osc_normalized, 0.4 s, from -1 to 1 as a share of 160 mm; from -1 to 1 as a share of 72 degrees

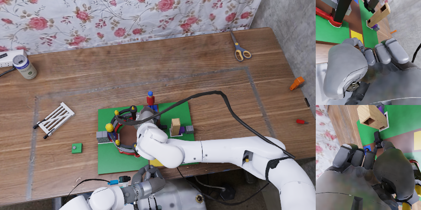R 481 -20 91, 6 -65 -76, -96 -24 12, 17, tips -64 -152 223, -63 -179 226, -24 -140 128, -9 -151 127, 10 -155 115. L 342 30 53, 91 -14 -38, -18 -98 -8, 0, tips -58 169 200, -59 175 202, -31 151 116, -11 156 108, 6 158 101. Camera 112 38 1037, 45 -8 -89, -17 -98 0

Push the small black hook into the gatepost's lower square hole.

[-0.009, -0.048, -0.234, -0.013, -0.009, -0.007, 1.00, 0.000, 0.000, 0.000, 0.000, 0.000, 0.000, 0.000, 0.000, 0.000, 0.000, 0.000, 0.000, 0.000, 0.000, 0.000, 0.000, 0.000, 0.000, 0.000, 0.000, 0.000, 1.00, 0.000, 0.000, 0.000, 0.000, 0.000, 0.000, 0.000, 0.000, 0.000, 0.000, 0.000, 0.000, 0.000, 0.000, 0.000]
